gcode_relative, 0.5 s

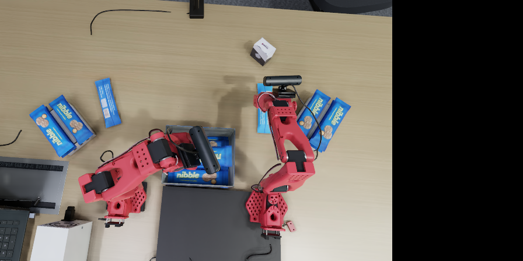R 282 -177 50, 48 3 -87, -6 100 0, 48. L 87 9 168, 17 -31 -94, 99 8 15, 35. Camera 3 -3 700, 25 2 -97, 7 -100 0

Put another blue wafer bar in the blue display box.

T1 G91 G1 X0.8 Y-4.1 Z-6.1 A0.5 B-0.3 C-1.7 S48.5
T2 G91 G1 X-12.1 Y-4.4 Z-0.8 A0.1 B0.0 C-3.8 S28.8
